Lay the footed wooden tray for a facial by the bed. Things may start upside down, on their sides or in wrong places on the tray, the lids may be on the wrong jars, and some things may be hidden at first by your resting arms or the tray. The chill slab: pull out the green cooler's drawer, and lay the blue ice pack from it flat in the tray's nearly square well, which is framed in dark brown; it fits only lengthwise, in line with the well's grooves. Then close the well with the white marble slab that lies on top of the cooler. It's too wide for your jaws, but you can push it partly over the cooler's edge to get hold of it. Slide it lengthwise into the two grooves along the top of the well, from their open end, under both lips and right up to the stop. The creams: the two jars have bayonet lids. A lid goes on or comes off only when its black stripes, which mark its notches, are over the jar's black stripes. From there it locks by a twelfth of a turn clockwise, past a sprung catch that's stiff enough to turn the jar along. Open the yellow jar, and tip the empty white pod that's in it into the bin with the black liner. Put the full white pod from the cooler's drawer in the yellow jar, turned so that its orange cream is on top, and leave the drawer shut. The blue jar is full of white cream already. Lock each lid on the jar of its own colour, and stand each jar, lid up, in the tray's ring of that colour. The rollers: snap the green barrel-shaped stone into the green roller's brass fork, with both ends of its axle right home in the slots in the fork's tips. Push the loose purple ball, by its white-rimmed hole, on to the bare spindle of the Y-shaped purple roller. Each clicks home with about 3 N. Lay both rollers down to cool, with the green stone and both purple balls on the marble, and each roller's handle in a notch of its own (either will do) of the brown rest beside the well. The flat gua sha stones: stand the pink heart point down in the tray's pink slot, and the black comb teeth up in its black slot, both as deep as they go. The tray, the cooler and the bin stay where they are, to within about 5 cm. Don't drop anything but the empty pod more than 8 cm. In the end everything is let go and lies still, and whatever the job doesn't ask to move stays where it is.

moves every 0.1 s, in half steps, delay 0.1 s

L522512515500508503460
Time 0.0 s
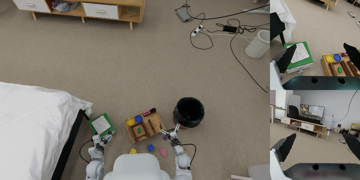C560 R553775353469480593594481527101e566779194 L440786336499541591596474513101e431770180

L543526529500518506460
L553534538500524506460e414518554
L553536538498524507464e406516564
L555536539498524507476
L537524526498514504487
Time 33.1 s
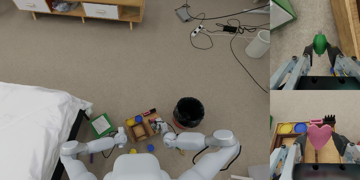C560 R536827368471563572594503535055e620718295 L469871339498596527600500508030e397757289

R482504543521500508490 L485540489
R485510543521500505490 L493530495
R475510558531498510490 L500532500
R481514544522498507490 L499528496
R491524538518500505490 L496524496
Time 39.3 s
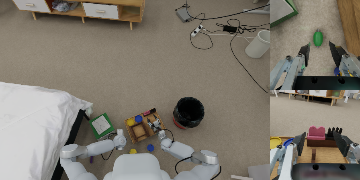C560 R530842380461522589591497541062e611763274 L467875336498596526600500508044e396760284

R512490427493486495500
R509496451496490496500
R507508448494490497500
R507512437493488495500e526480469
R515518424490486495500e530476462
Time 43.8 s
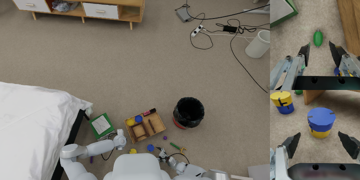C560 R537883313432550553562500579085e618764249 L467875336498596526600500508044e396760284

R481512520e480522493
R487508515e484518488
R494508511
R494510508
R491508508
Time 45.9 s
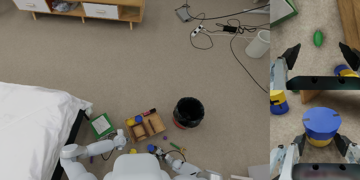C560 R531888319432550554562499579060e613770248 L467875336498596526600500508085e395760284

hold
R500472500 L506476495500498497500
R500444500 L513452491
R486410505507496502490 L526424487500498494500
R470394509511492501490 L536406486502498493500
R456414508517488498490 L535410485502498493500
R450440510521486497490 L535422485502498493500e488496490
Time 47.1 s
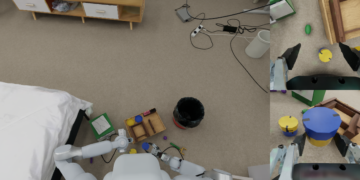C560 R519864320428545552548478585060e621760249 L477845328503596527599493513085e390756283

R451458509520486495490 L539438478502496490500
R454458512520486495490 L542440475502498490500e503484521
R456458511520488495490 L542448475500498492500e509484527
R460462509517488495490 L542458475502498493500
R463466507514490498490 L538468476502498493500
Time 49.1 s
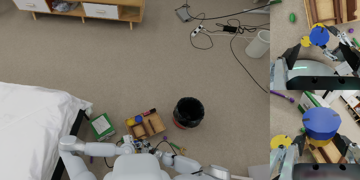C560 R499847324420537548524447581060e620762254 L496826315514594531596480520085e396748296

hold
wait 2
L505522506
L509540510499502501500
L501536507
L498532507
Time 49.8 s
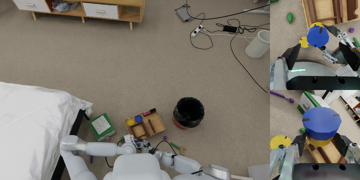C560 R499847324420537548524447581060e620762254 L498830316514594530596480519085e398749297

L501530507e509490513
L501530507e511488517
L500520508
L498516507
L500516506
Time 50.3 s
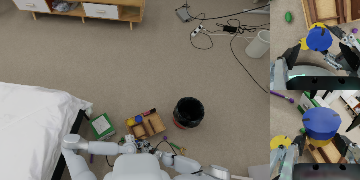C560 R499847324420537548524447581060e620762254 L498836318514594530596480519085e400748299

L501518504
L501518501e508492512
L501516504e508490512
L498510507
L498506504
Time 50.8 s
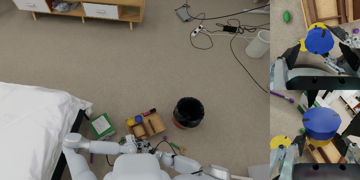C560 R499847324420537548524447581060e620762254 L499840319514594530596480519085e401748300

hold
hold
hold
L500500500500500500460
L500500500500500500460
L500500500500500500460
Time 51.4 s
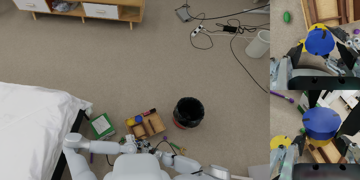C560 R499847324420537548524447581060e620762254 L499840319514594530596480519069e401748300

L500500500500500500460
L500500500500500500460
L500500500500500500460
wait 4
L500500500499492496490
L500500500498482489490
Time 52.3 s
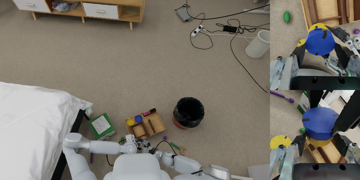C560 R499847324420537548524447581060e620762254 L499840319514594530596480520062e401748299

L500500500498476483490
L500500500498472483490
L499500499498470483490
L499500499498472483490
L499500499497472481490
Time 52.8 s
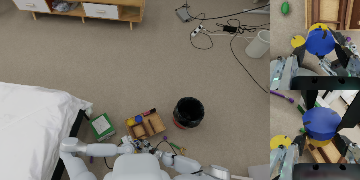C560 R499847324420537548524447581060e620762254 L499840319520593532585467541062e396752293

L500498500497472481490e477538439
L499500499498474483490e482542438
L499500499498476486490
L499500499499486493490
Le498512483
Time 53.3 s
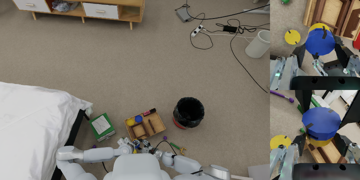C560 R499847324420537548524447581060e620762254 L499840319525590535569458558062e392758282

Le498508489
hold
hold
hold
L499484490
L497470481
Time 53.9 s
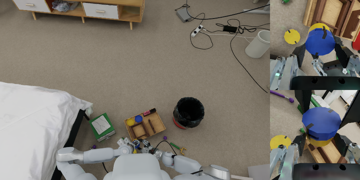C560 R498847324420536548524447581060e620762254 L499840319525590536568457559062e392760280

R503502503 L499448466e488506475
R504502502 L498434459e489510470
R504502502 L504456472
R503502503 L506482492
hold
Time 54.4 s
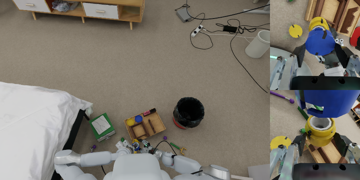C560 R498846324420536548524447581060e620761254 L498830312525590536568457559062e389760276

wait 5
R521482514502500493490 L482502492
R541466527503500486490 L462504486
R549450539505500485490 L455510484497502500490
R546450536502500485490 L461514484494502500490e470496446
R547452533502500485490 L461516490496502501490e476500446
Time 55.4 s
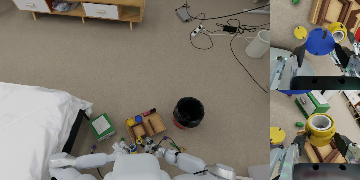C560 R507841329425544549519444580060e625754255 L492831310526590535569458559062e384757271

R529464523503500492490 L473512492
R530468524503500492490 L473516495494502503490
R543472526502500487490 L469524493491504502490
R556462541505500485490 L458530498491502502490
R536472527502500490490 L470522500494502503490
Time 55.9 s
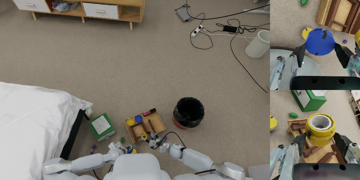C560 R518834336430552550513441579060e631744255 L484835308526592529571462559062e379755264

R536474527502500490490 L474528502491504505490e495498488
R545474529502500487490 L473538500487506504490e498502491
R559468541503500486490 L466544504486504505490
R537476526503500492490 L473532506490502504490
R537478526503500492490 L477532507490504504490
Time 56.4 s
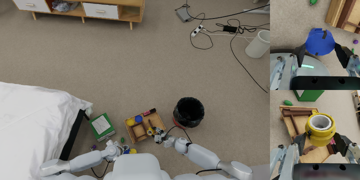C560 R530827344436558551507438578060e634735255 L478843307524595519574469559062e377753262

R547478528501500489490 L477538507487506504490
R562470541502502485490 L471544510487506504490
R541478530503502489490 L477530510493504504490
R538480527503500492490 L478530509491502505490
R548482529502498490490 L480538505487506504490
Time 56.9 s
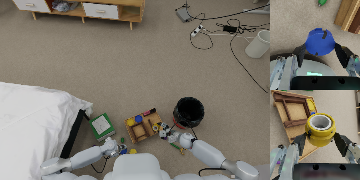C560 R541823351443563552501437578060e636728254 L472851308522597509578477558062e378753263

R565474541503500486490 L471546507486506505490
R545482529502502490490 L476532509490504504490
R543484529502502490490 L480532508490504504490e513516505
R552484531502500487490 L477538505487506504490e518518508
R566478543503500486490 L474544504486504505490
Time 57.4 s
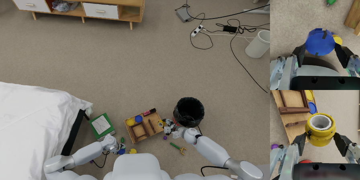C560 R554819357449568552495437577060e638724254 L468860309519598497582486555062e381756266

R545484529503500492490 L478532506490502504490
R545486529503502492490 L481530506491504502490
R554486532501500489490 L479536503490506504490
R565480541503500486490 L474542504487504506490
R547484530503502492490 L483530505490502504490
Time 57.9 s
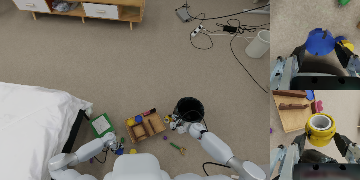C560 R567815365456572554489436576060e638721254 L463869309516598486585494552062e385759270

R546488526500502492490 L487526506494502503490
R555488531501500489490 L487528504494502503490
R566482543503500486490 L489532502494502503490
R545488529503500492490 L490524504e513516499
R543488529502500493490 L493520504497500500490e513516496
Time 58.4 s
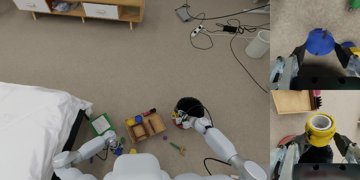C560 R581812373463575555483437576060e638721254 L460876310513597481586498551062e389762273

R554490532502500490490 L494524500497500500490
R566484543503502489490 L493528501496502501490
R545490529500502492490 L494520500
R544490528502502490490 L496518501
R552490534502500490490 L497518503
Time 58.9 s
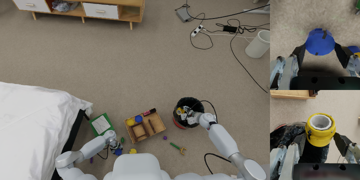C560 R593810380470577556478438575060e638721256 L459881310513597478587500550062e392765273

R565488538503500489490 L500522500
R548490529503502492490 L497518497
R546494526502502493490 L497518497
R554494532500500492490 L499520499
R568492539501502489490 L500522497
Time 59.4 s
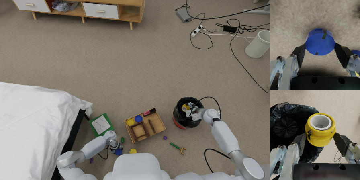C560 R606808387476579557473439574060e637723259 L459885310513597478587500550062e393766273

R548492529502502493490 L499516496
R545494529502500493490 L497508497
R557496532502500490490
R568494539502502490490
R547496525502502493490
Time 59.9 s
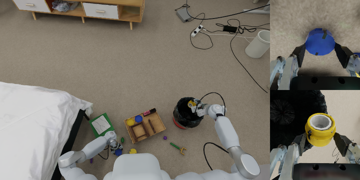C560 R620807395483580558468440574060e635726264 L459887310513597478587500550062e394767273

R546496526502502493490
R548498529500500492490
R540498523
R519496509503498489490
R506496503507494480490
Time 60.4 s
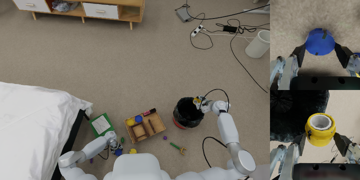C560 R630806401489580559465442573060e633728269 L459887310513597478587500550062e394767273

R493494501508490473490
R493496498507488466490
R490496498509488465490
R489494499512488465490
R489496497512488465490
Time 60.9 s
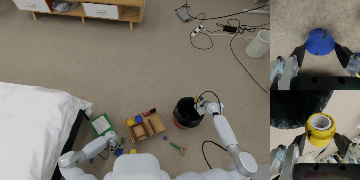C560 R632802403506575566444448565060e634726266 L459888310513597478587500550062e394767273

R487496495512490465490 Le498494510
R487498495512492465490 Le498492510
R486498494512492465490 L497500503
R488498492513494464490
R489498491514494465490
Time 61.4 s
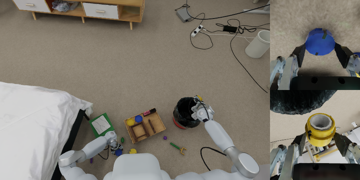C560 R631799403525561575425463555060e635726264 L459888310513597478587500549062e394766274

R485502492516494467490
R485504492516496467490
R483504491516498467490
R486504491517500468490
R488506490518500470490
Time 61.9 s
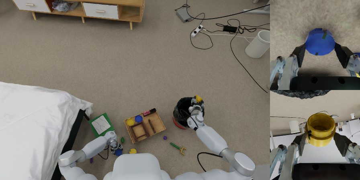C560 R630796403538540584415478548060e634729265 L459888310513597478587500549062e394766274

R488506490518500470490
R492508488515500475490
R493508490514500479490
R499510493508502488490
R499512496e494516497
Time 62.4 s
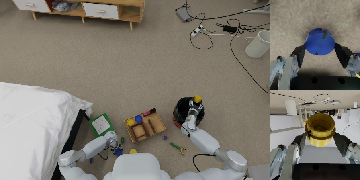C560 R628794402545514588412492546060e631736268 L459888310513597478587500550062e394766274

R501504499e499510493
hold
hold
R497504500
R497504500
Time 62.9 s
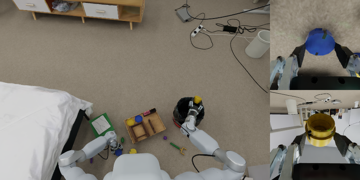C560 R628795401546513588412493547060e630738268 L459888310513597478587500550062e394766274

hold
hold
hold
hold
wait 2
L500500500500500500525
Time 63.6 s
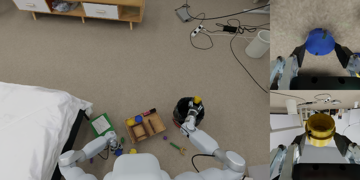C560 R628795401546513588412493547060e630738268 L459888310513597478587500550062e394766274

L500500500500500500525
L500500500500500500521
L500500500500500500507
hold
hold
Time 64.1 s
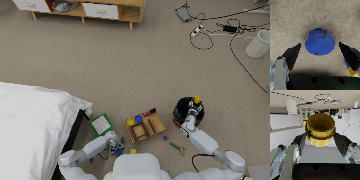C560 R627795401546513588412493547060e630738267 L459888310513597478587500550085e394766274

hold
R486496488495502510490 L500486503
R474494478492504518490 L498472504
R455484468492504529490 L504462507
R445484461490506536490 L511462506
R438484459490506536490 L527464505504504502500
R437488460490506536490e508490479 L538464503508508503500
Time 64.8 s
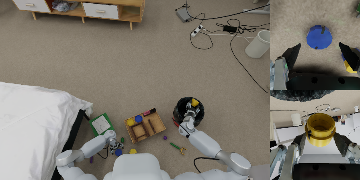C560 R621795394546529584417480552060e633734265 L459882310512597478587500550085e392764274

R438494459490506536490e507496480 L551466500510510502500
R441500456490506536490 L554468494510510502500
R441508456487508536490 L557474494510510502500
R443508458488508535490 L563478494511512503500
R441510459490506536490 L564480493510512505500
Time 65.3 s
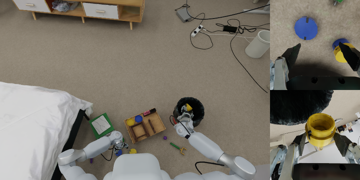C560 R605797382537554576433460562060e635731260 L470874311507599486590500544085e395765277

R444516456490508536490 L566480492511512503500
R445518458488508535490 L561480493511510503500
R444522459488506535490 L560480491508510503500
R468510477495504521490e501508483 L540486496506508500500
R470514476493504520490e501512483 L531490499506506500500
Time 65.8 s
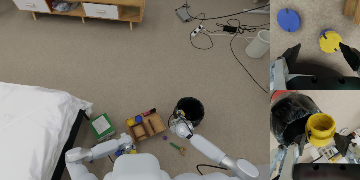C560 R591803372522571567451448570060e636730258 L484870309502600494593500536085e402769281

R455526463490508531490 L528490498507506505500e521496526
R466516474493504522490 L530490494504506502500e517490531
R470516476493504520490 L527490497504506502500
R459526467490506528490 L526492498506506503500
R469522472492504521490 L527492497506506500500
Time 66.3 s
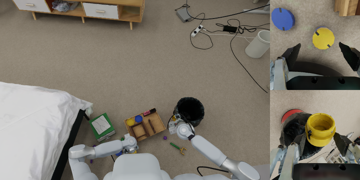C560 R581808364508579561467445576060e636731254 L489868309500600498594501533085e406768285

R473522473493506520490e499510482 L511494498
R459530467490508528490e500514479 Le500482524
R465528470492506524490 Le502478528
R467526473495504521490
R459534467492506527490
